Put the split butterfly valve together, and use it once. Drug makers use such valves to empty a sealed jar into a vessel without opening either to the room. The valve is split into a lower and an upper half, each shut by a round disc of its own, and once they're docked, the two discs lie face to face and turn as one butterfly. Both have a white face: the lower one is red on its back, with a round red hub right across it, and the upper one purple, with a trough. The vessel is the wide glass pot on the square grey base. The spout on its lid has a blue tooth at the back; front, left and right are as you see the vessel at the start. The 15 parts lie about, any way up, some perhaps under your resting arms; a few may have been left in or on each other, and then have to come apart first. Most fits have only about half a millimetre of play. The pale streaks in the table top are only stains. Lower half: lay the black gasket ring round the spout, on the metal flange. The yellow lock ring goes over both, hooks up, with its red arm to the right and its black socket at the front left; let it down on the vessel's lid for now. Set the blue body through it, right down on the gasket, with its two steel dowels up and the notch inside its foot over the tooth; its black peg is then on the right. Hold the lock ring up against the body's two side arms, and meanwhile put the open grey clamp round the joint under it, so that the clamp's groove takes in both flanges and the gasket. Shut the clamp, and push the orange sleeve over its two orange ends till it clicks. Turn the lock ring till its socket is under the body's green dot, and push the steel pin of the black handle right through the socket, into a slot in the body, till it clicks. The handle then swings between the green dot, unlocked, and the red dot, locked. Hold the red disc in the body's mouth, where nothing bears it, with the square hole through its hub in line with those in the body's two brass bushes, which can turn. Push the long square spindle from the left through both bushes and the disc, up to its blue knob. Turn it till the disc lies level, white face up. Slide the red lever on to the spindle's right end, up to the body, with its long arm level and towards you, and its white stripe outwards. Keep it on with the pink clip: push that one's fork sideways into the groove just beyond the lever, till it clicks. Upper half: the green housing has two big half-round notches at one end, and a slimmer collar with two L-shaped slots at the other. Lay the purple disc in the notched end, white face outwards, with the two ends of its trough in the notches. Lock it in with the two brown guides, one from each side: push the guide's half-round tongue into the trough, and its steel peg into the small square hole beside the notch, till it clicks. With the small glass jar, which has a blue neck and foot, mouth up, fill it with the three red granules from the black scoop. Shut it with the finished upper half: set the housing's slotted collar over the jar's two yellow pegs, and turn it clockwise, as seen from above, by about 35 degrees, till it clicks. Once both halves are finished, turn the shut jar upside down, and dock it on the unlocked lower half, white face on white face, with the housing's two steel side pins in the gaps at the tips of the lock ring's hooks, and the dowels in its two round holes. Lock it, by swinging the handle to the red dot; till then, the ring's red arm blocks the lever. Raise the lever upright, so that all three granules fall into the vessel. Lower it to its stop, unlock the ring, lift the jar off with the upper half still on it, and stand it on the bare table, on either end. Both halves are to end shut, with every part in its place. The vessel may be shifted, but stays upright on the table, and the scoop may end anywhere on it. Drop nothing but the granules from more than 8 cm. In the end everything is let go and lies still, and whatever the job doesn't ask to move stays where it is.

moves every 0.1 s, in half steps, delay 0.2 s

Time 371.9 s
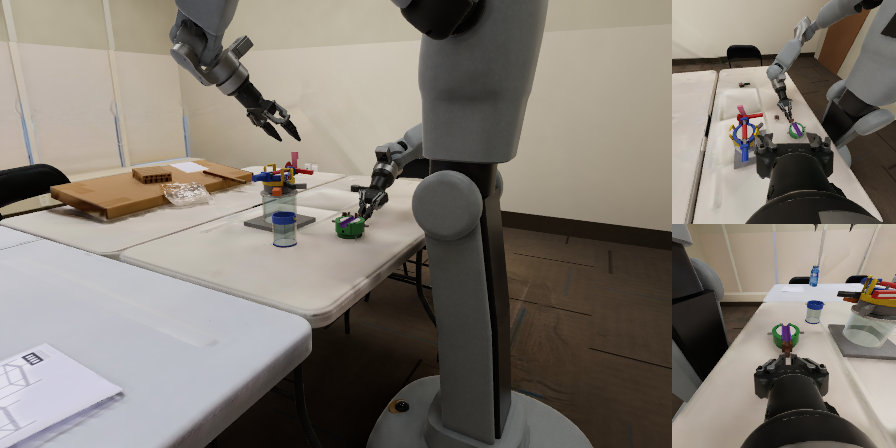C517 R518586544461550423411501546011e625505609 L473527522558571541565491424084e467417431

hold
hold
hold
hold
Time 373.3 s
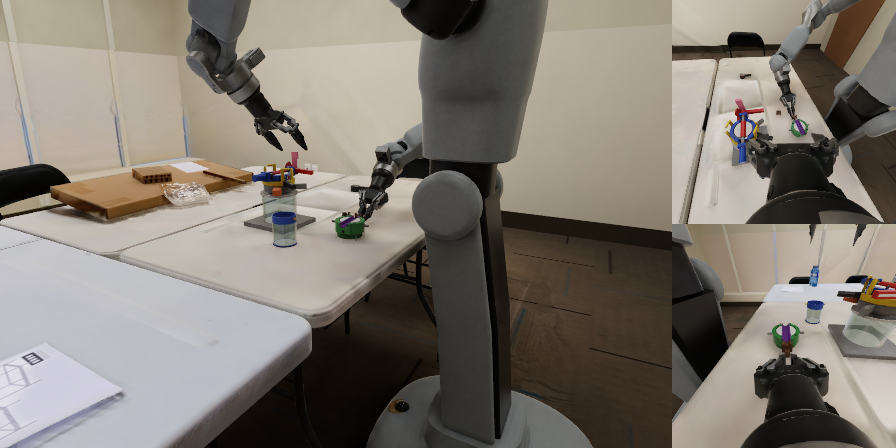C517 R518586544461550423411501546011e625505609 L477538527552577537568489428099e466418438

L603620506477508526500e487538585
L600606497482514529500e490540582
L592588489488518528500e496540575
L580564489495518526500e498538563
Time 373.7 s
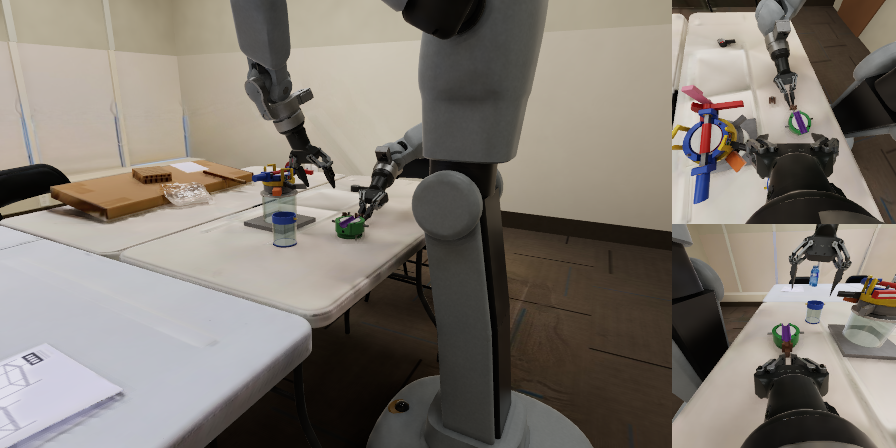C517 R518586544461550423411501546011e625505609 L493563531536590523569490428099e463425454

L561542491498516520500e499530547
L544520494500512512500e501520529
L521506498499504504500e500508512
L506500499
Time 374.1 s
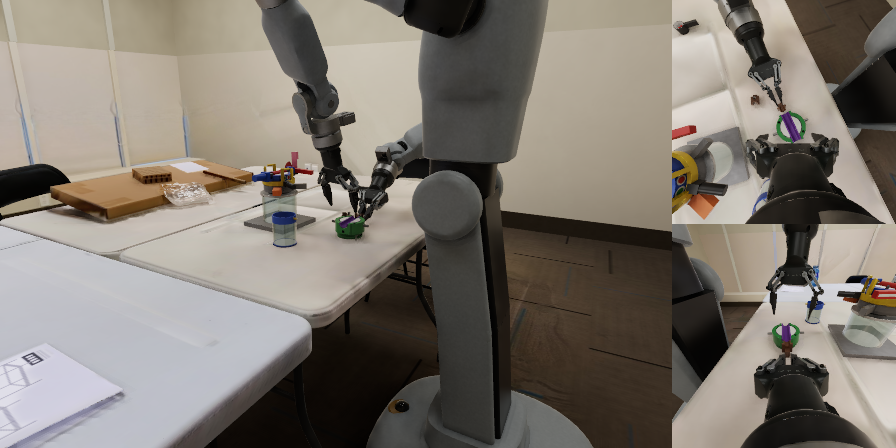C517 R518586544461550423411501546011e625505609 L506575529522596516562499421099e462431465

hold
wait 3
L502508502
L504514503
L503516505
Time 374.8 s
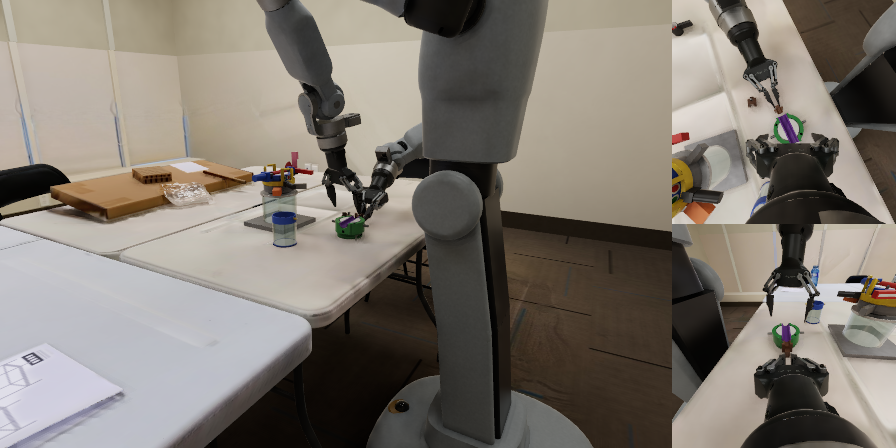C517 R518586544461550423411501546011e625505609 L508576529521597516561500421099e462433467

L501514504
L501514504
L502512502
L502512502
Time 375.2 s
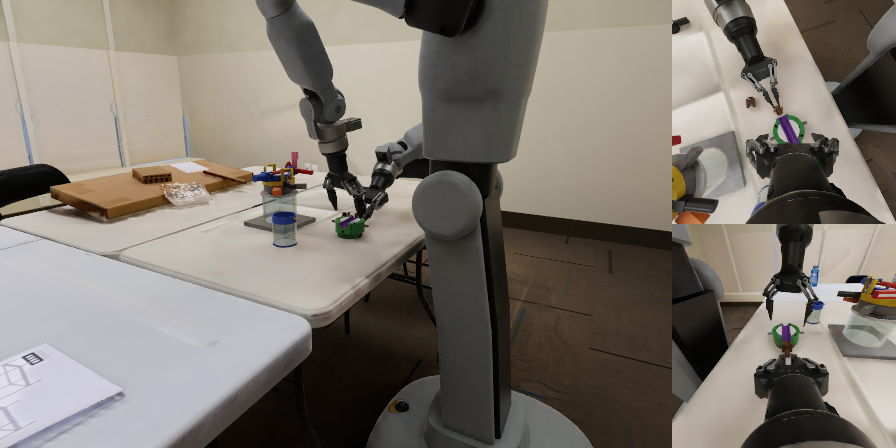C517 R518586544461550423411501546012e625505609 L508579530521596516561499421099e462435469

L500510502
L500510502
L500510502
L502510502
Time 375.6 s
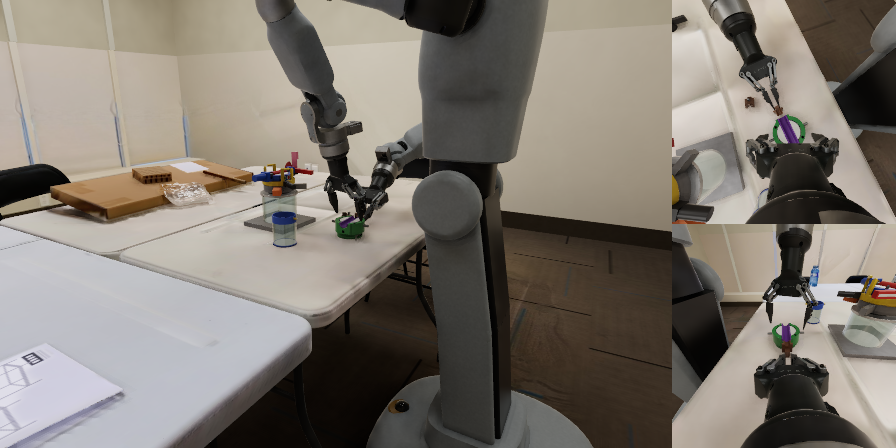C517 R518586544461550423411501546012e625505609 L509581530521596516561499421099e462437470

L500508502
L500508502
L500510500
L502510500
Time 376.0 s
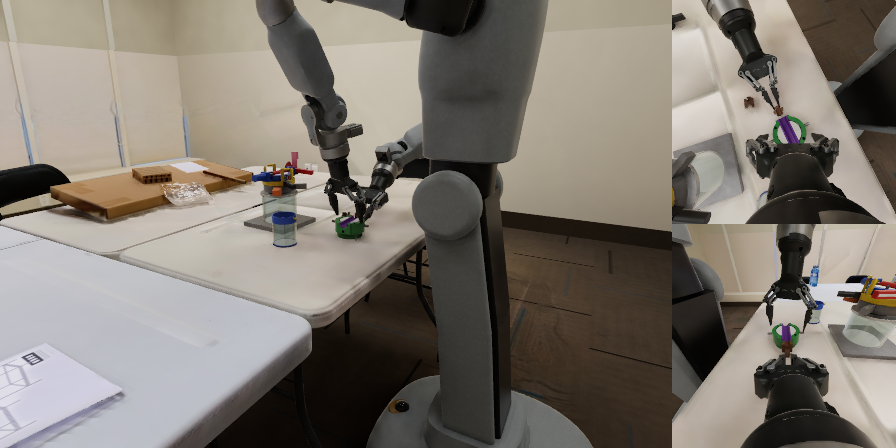C517 R518586544461550423411501546012e625505609 L509582531521597516561499421099e462438471

L502510500
L500510502
L500508500
L500504500502502500460
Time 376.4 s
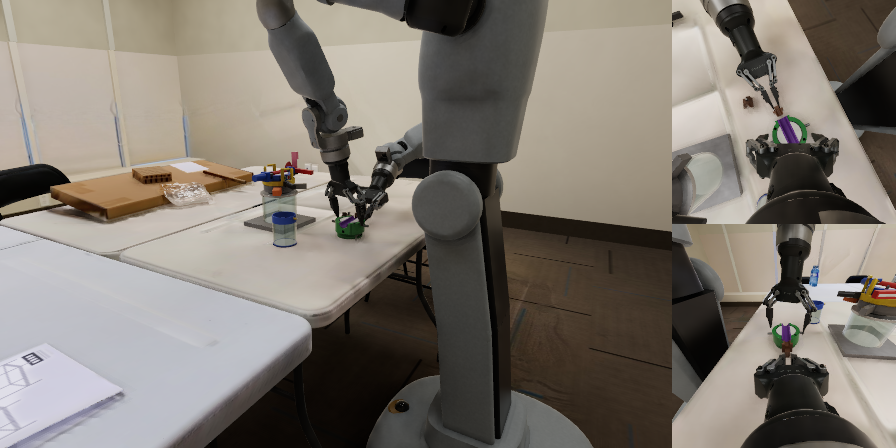C517 R518586544461550423411501546012e625505609 L509584531521597516561499421099e462439472

L500502500502502500460
L500502498500500500460
L500502498500500500460
L500502498500500500460
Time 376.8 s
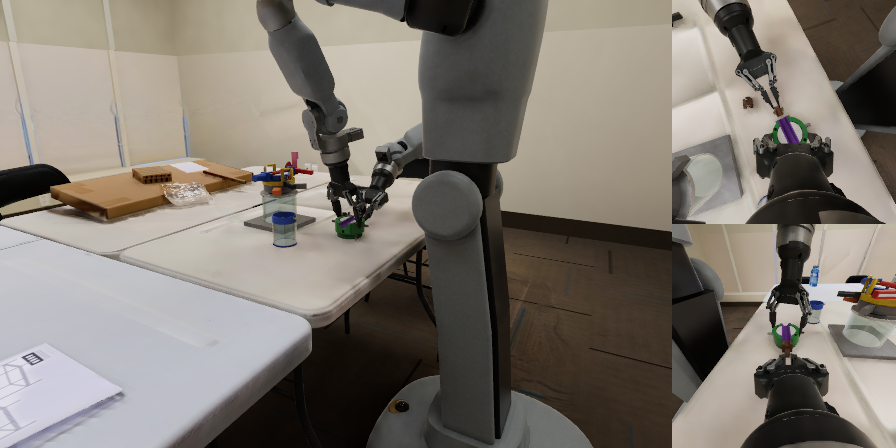C517 R518586544461550423411501546012e625505609 L509585531521596516561500420080e462440472

L500502498500500500460
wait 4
R500502500
R502502500
R500502498
hold
R497502493
R496500489
R494500489
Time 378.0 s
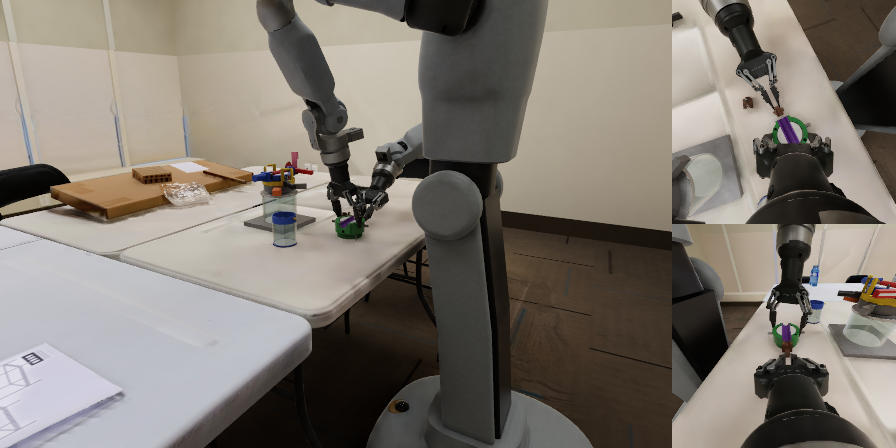C517 R518587544461551423411501546012e625505608 L509585531521596516561500420080e462440472

R496498489
R496500491
R496500491
R496500491
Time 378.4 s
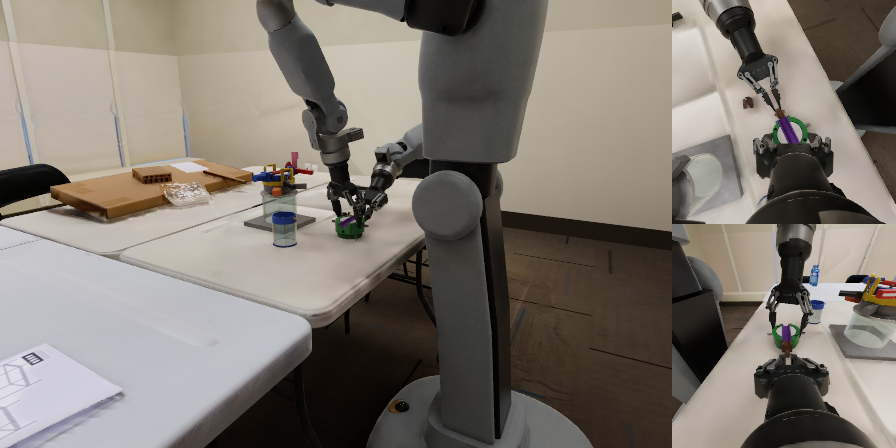C517 R518587543461551423411501546012e625506608 L509585531521596516561500420080e462440472

R495498493
R496498491
R494498489
R494498487
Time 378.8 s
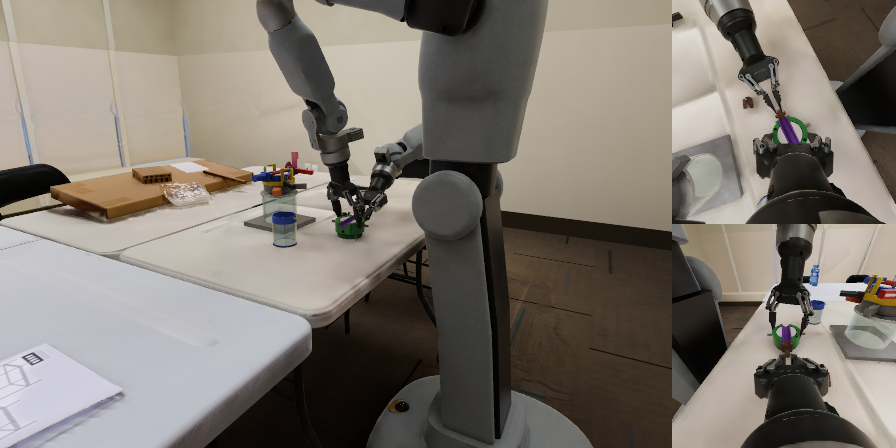C517 R517587542461551423411501546012e624506608 L509585531521596516561500420080e462440472

R494498489
R494498489
R496498491
R499498496
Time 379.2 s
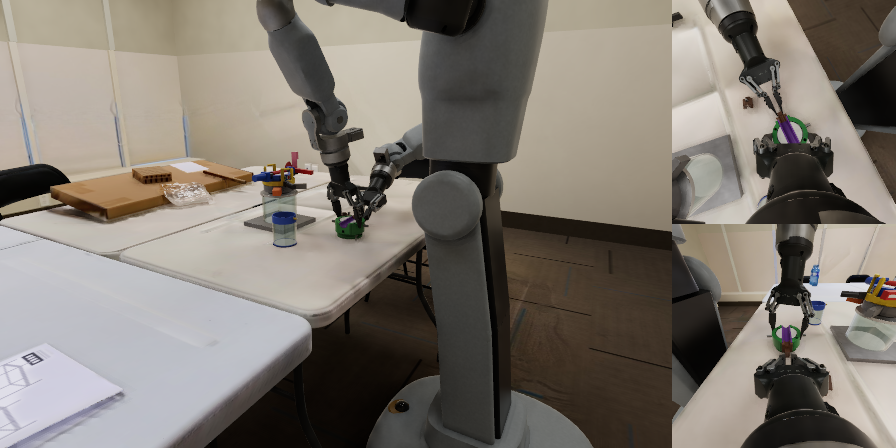C517 R516587540461551423411502547012e624507608 L509585531521596516561500420080e462440472

R499498496
R497498495
R497498495
R499498496
R499498496
R497498495
R497498495
R499498496
R499498496
R499498496
R497498495
R497498495
R499498496
R499498496502500500521 L500502498500500500521
R499498496502500500521 L500502498500500500521
R499496496500500500517 L500502498500500500518
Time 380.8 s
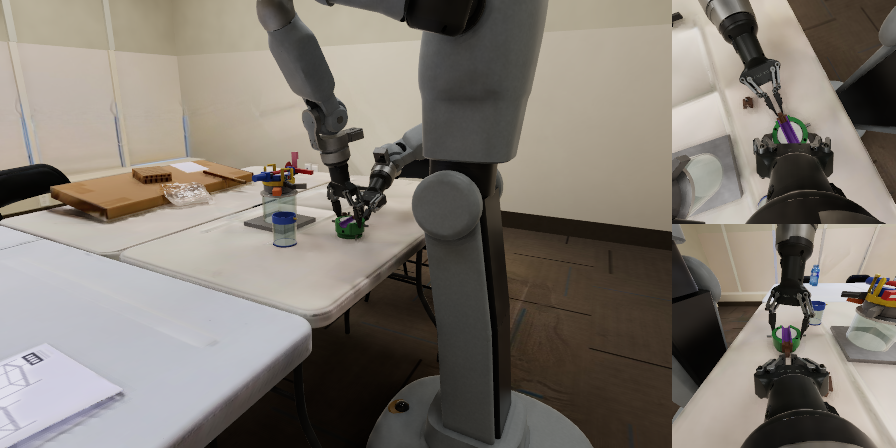C517 R516587540461551424412501547013e624507608 L509585531521596516561500420080e462440472

R500500500500500500505 L500498500500500500506
hold
hold
hold
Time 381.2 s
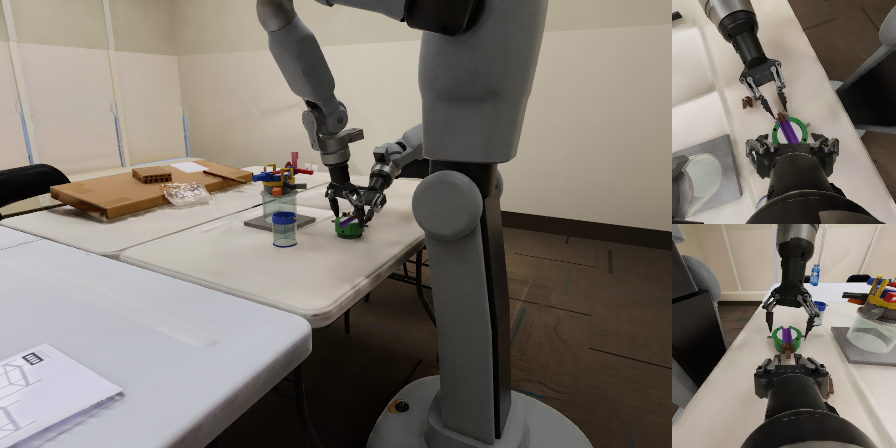C517 R516587539461551424411501546031e624507608 L509585531521596516561500420099e462440472

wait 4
R502496509 L496488499
R507492518 L494478497
R510490524 L493472497
R508488524 L494472497
R507490518 L496478499
R512470531503504496500 L490464498505496493460
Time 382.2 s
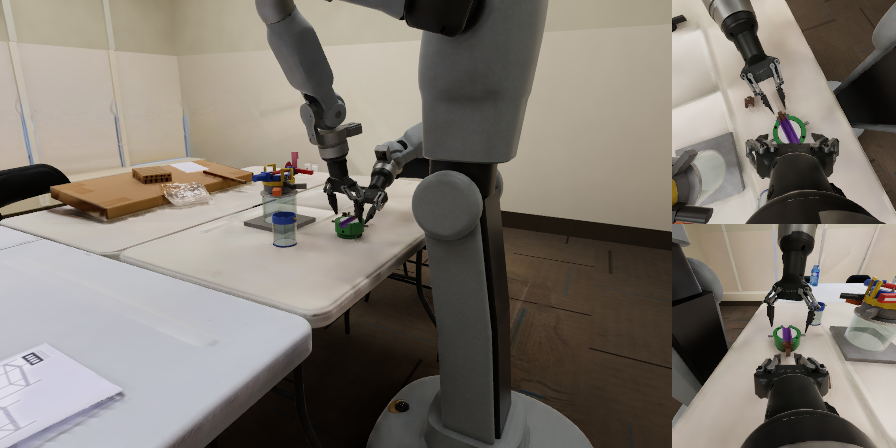C517 R518586542461551424411501546031e626505609 L508581530521596516561500421099e462436469

R517446546507506493500 L487448495511492486460
R505446546518512489514 L480454500516490479460
R490452531525514485514 L486470499519490475461
R486468518521512486510 L482480499516488479473
